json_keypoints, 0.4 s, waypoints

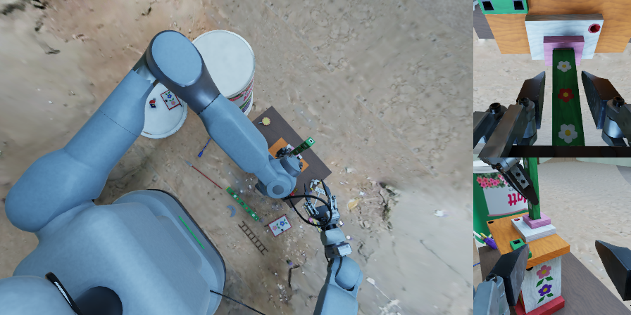R 504 -152 329, 44 88 -19, 90 -44 4, 62. L 519 -23 341, 50 4 -86, -6 100 1, 33. Camera 274 3 1205, 9 11 -99, 77 -64 0
{"right": {"points": [451.5, -257.4, 351.8, 467.6, -134.0, 327.1, 541.2, -170.3, 330.3]}, "left": {"points": [458.5, -27.3, 444.7, 517.4, 3.5, 341.3, 520.6, -49.7, 341.0]}}

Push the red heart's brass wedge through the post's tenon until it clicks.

{"right": {"points": [398.8, -273.8, 348.9, 447.7, -160.3, 320.5, 507.8, -215.6, 320.6]}, "left": {"points": [443.9, -27.2, 469.4, 502.5, 4.0, 365.9, 505.9, -49.9, 365.6]}}
